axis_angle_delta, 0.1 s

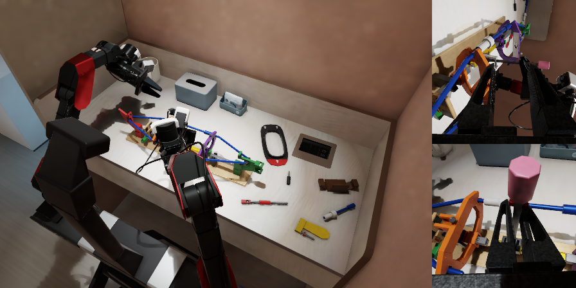R 365 37 156, 87 41 -29, 37 -91 -17, 6. L 431 192 181, 16 -90 -40, 1 -40 92, 28. Camera -192 -428 854, 57 35 -74, 52 -85 0

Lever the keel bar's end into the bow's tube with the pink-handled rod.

right position: -0.2 1.3 0.2; rotation: -0.99 -0.10 -0.01 7.7; gripper: 0.0
left position: 0.0 0.0 0.0; rotation: 0.12 -0.92 -0.37 0.1; gripper: 2.8
